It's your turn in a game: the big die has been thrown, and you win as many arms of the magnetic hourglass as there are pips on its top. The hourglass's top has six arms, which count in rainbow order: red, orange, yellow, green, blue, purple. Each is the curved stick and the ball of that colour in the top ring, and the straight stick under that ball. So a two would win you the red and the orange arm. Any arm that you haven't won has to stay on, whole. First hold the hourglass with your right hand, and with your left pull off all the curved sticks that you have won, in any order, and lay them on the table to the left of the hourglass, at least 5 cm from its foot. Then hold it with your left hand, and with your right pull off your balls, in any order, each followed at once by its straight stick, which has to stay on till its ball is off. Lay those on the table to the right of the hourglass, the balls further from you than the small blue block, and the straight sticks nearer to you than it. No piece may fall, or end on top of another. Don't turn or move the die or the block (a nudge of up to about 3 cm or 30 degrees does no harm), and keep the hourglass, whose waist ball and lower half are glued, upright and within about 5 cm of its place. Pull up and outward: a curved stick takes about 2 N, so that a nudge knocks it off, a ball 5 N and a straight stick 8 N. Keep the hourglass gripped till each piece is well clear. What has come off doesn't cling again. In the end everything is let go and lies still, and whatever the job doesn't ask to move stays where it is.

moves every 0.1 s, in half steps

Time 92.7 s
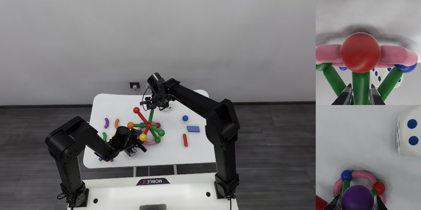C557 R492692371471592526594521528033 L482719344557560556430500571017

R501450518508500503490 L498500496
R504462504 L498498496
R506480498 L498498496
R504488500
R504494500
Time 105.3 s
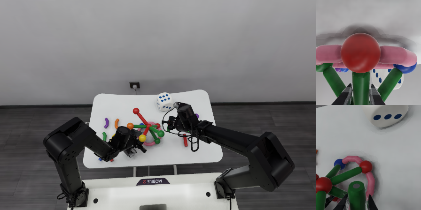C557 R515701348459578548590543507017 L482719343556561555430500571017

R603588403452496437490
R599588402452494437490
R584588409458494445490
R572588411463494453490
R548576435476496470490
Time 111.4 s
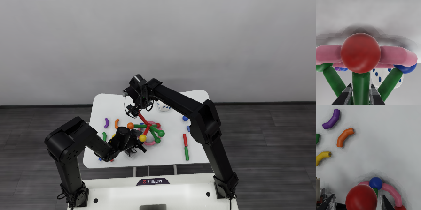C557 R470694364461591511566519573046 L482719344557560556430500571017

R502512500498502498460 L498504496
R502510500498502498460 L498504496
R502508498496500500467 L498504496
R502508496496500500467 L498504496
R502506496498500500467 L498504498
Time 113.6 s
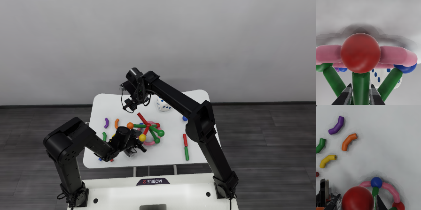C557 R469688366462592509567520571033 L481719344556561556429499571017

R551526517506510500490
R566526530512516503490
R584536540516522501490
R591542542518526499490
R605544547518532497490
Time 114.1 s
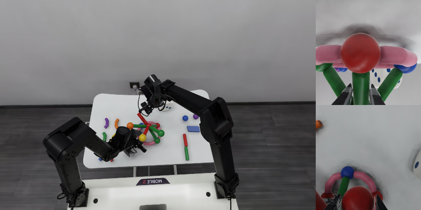C557 R489700370466592519577515562033 L481719344556561556429499571017

R615546552520536497490
R623546552520538495490
R625546552520536495490
R625544552520536495490
R625544552520534493490
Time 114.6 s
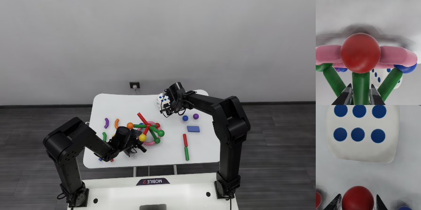C557 R519714378478590537592506538033 L481719344556561556429499571017

R625540550518530493490
R623540548516528493490
R594542538512518495490
R566546526508510495490
R531540516504502496490
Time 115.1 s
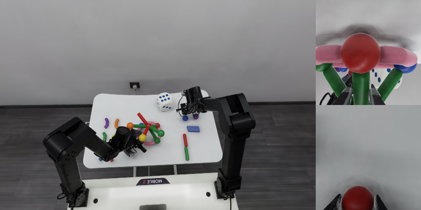C557 R542724386489588546598501521033 L481719344556561556429500571017

R513534511
R504520506
R502512504
R502504504504500500514
R502502504502500498512
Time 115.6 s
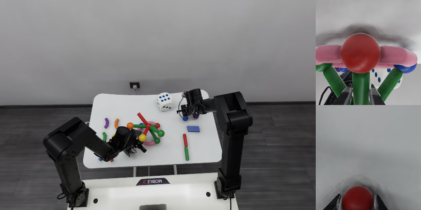C557 R543728386489588547598500522039 L481719344556561556429500571017

R502502502502500498510
R504502502
R504502502
R504502502
R504500500
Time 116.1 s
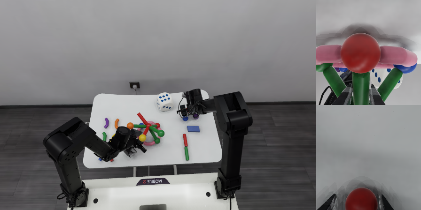C557 R542728387489587547598500522044 L482719344556561556429500571017

hold
hold
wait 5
R500484502
R500468502
R492444497
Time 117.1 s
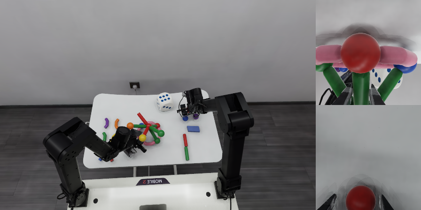C557 R543725387489587548598500522044 L482719344556561556429500571017

R486430493500498502500
R452436473500490506486
R421450455497480510486
R390454437497466518492
R380450430498458524500
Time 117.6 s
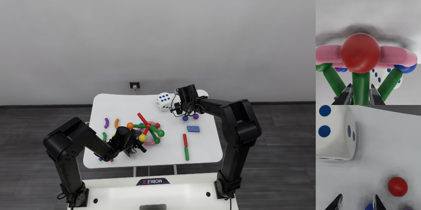C557 R527711379476585546593506537031 L482719344556561556429500571017

R376446430498450528500
R374446429498444528500
R375446427496444528500
R373442427496446528500
R382442434496456524500
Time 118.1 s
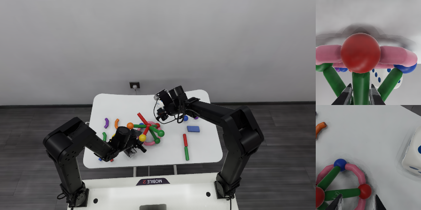C557 R497698363443577529567523570031 L482719344556561556429500571017

R394448439497464518500
R427462455497478512500
R452476469497486508500
R479490485496494504500
R490492493
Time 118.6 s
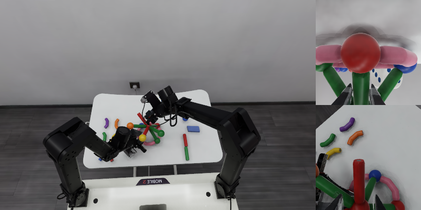C557 R484692356435573521555527579031 L482719344556561556429500571017

R494498494
R494498494
R494498496
R496498496
R496498496
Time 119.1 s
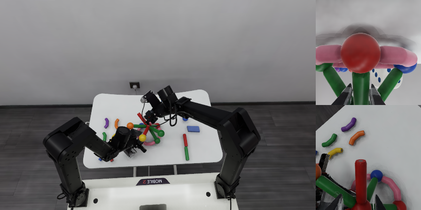C557 R484691356434573519554528579031 L482719344556561556429500571017

hold
hold
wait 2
R492510503
R486520505
R477530509 L500502500
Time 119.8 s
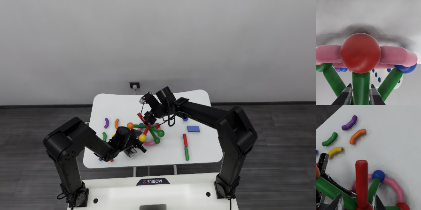C557 R482694356434573518554529579031 L482719344556561556429500571017

R471532512 L500506500
R473526514 L500504500
R477518514 L500504500
R485510513504504502500 L498504500
R491506509
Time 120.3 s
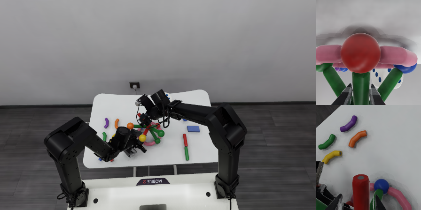C557 R477700357433572517553530579031 L482719344557561556430500571017

R497502508504504500469
R502502506504502500469
R500500502502500500483
R498500502502500500483
R500500502500500500483
R498498504
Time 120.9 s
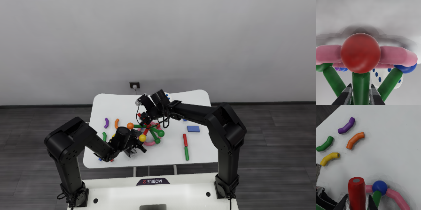C557 R477700358434572519555529578017 L482719344557560556430500571017

R494496506
R491494507
R489492509
R489488511
R487486513
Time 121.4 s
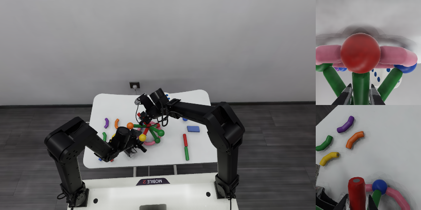C557 R476700358435574517555530578017 L482719344556560557429500570017

R485482515506500504490
R483478517506500504490
R483470517508500505490 L502502496
R483462517508500507490 L502502496
R483448515507500509490 L502502496
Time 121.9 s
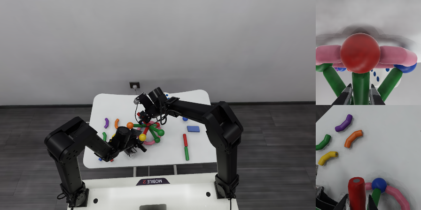C557 R476700359437576517556529577017 L481719345555560557429498570017

R481436515507498509490 L502504494
R481432513509498511490 L500502494
R477428513511498515490 L501500492
R475434512511496517490 L499504492
R475438514511496517490 L498506494
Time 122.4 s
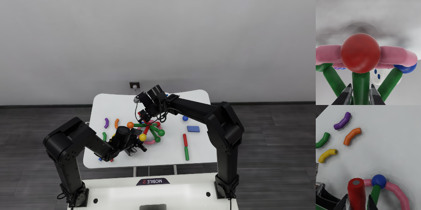C557 R477698359440579516558528576017 L482718345556559558429498571017

R473442514511496517490 L498508494
R473442514511496519490 L498506494
R473442514513496519490 L498506494
R471442516513496519490 L498506494
R483460515509498513490
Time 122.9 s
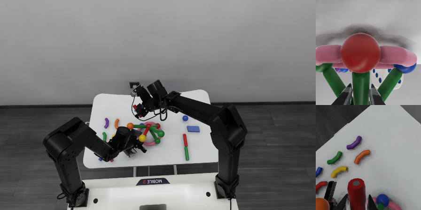C557 R472686362430569521552529580017 L482719343556561556430500571017

R512524495495502492490 L500496504
R517538489491502487490 L500496504
R512524495495502492490 L500496504
R508512501 L500496504
R504506500 L500496504
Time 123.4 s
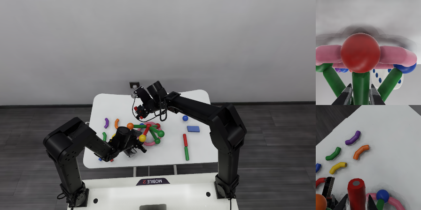C557 R473690361433572519554530579017 L482719343556561556430500571017

R502504500 L500496504
L500496504
L500498502
hold
L500496504
R514506499500502498490 L500498502
R526510498498504498490
R561520494496512494490
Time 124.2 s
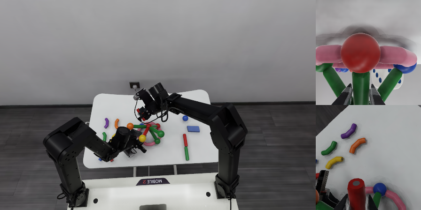C557 R478693360436574518556530577017 L482719343556561555430500571017

R587524492495520490490
R611536487491532481490
R621542482487540477490
R628548478482546473490
R628550474478550470490
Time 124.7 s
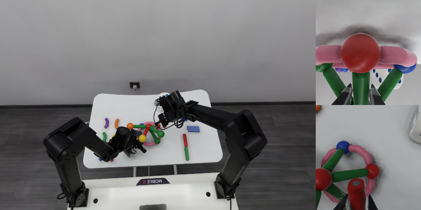C557 R505704355457587525580524555017 L482719343556561556430500571017

R630554471476552468490
R631556467476552466490
R629556463478548468490
R629556459480544471490
R623554460482538475490
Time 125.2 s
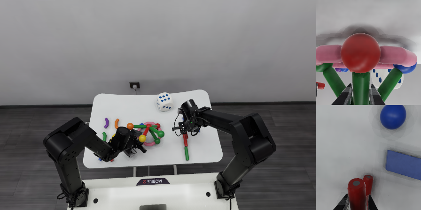C557 R536717346488598518598508518017 L482719343556561556430500571017

R619552462484532477490
R588550470491520485490
R559548480495510492490
R526542494
R510536501
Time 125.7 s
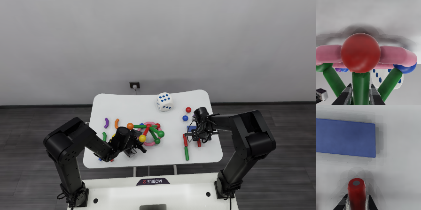C557 R552729340499599512600500505017 L482719343556561556430500571017

R502524502
R500512502
R500508500502500500514
R500506500500502500512
R500504498500502500509
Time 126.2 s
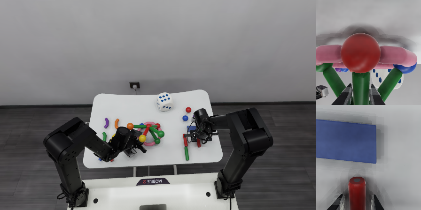C557 R552731341499599513600500505027 L482719343556561556430500571017

hold
hold
hold
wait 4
R500484500
R500468500
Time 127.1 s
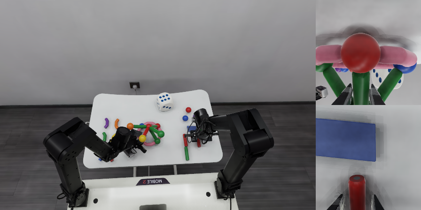C557 R552729341499599513600500505027 L482719343556561556430500571017

R484434497498494498519
R468410492496490498519
R441394484492476497511
R426390475488466497500
R410394470488454497500
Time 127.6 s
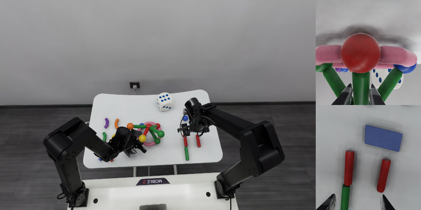C557 R539706340498599512597500522046 L482719343556561556430500571017

R404398468486448495500
R394412467486442493500
R388424466485438491500
R388446466486446493500
R394460469488454493500
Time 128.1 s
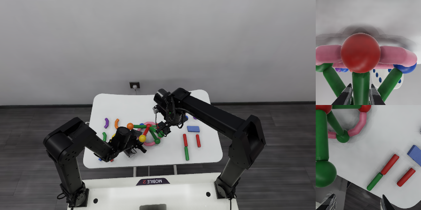C557 R511687336498600504578499562046 L482719343556561556430500571017

R424478475492472495500
R451490483494484496500
R481496491496494498500
R494500496
R500500496
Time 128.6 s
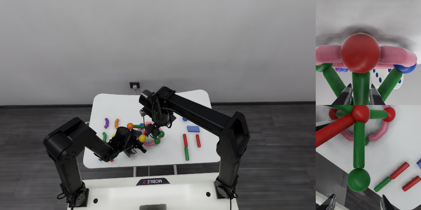C557 R502685333499600502571499570046 L482719343556561556430500571017

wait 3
R500512496
R500524494
R498536496498500500500 L500502500
R494542500 L500504500
R494540500 L500504500
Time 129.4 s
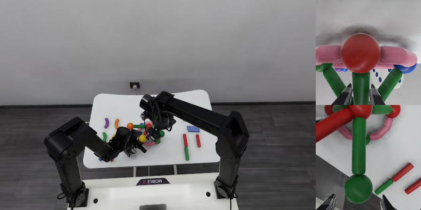C557 R503692332501600500571499570046 L482719343556561556430499571017

R494536502 L498504498
R494522502 L498504498
R494514502 L498504498
R496506502500500500460 L498504498
R498504500500500500460 L498504498
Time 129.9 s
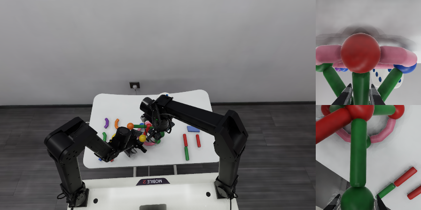C557 R503696332501600501571499570033 L482719343556560556430499571017

R498502500500500500467 L498504498
R498502500500500500467 L498504498
R498502500500500500467 L498504498
R500500498 L498504498
R502498494 L498504498
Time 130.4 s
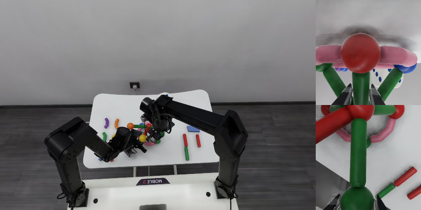C557 R503696332501600501571499570033 L482719343556560556430499571017

R507494490 L498504498
R511490489 L498504498
R515484485 L498504498
R515480483 L498504500
R513468485 L496504502
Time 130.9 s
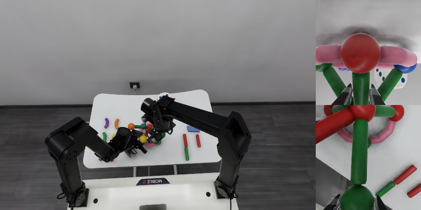C557 R504694330500600501571499571033 L483719343558560555431500573017

R511456489 L494504502
R504458496 L494500502
R502464498 L494498502
R504480498 L494498502
R502490498
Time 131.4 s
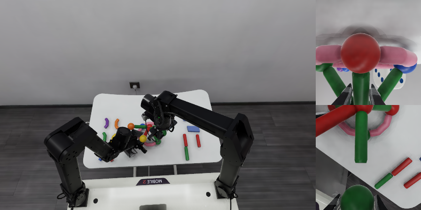C557 R505687330501600501571499571033 L483719343557561555431500572017

R502494496
R502494498
R502494498
R500494498
R500496500
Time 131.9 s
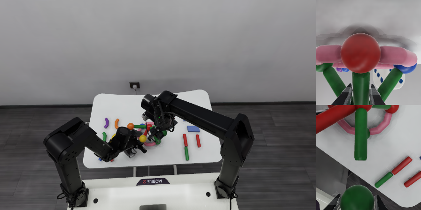C557 R505687330501600500571499571033 L482719343557561555430500572017

hold
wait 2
R511506509
R521512515502504500490
R546528535506510504490
R565540550509516509490
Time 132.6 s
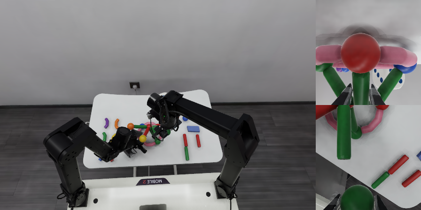C557 R511690333499600501575500566033 L482719343557561555430500572017

R584550568515526513490
R589556578519532515490
R591556582525536518490
R591556584531540518490
R591554584533542516490
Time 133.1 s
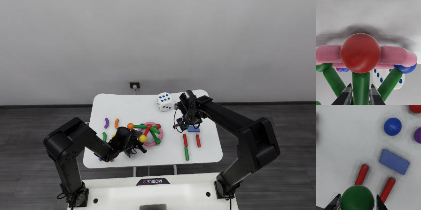C557 R536704349492598518592500539033 L482719343557561555430500572017

R590554588535544514490
R592554588535542510490
R594554590534540506490
R593552584530534502490
R593550582526528500490
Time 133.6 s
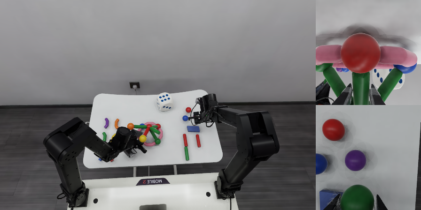C557 R559717367496591542600501508033 L482719343557561555430500572017

R568548563520518499490
R545546543514510499490
R520538525508502499490
R507536515
R502524506
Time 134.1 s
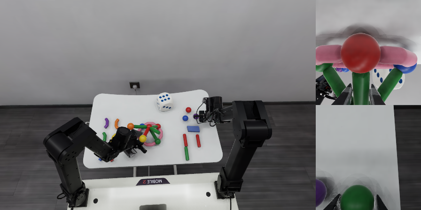C557 R567727374500588548600500500033 L482719343557561555430500572017

R500514504
R500506504504498498514
R500504502502498498512
R502504502502500500510
R502504502
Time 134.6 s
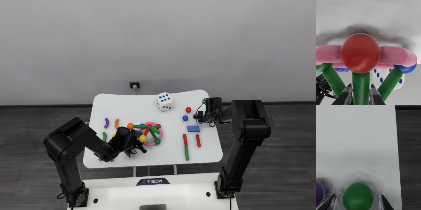C557 R567728374500587548600500500044 L482719343557561555430500572017

R500504502
hold
hold
hold
hold
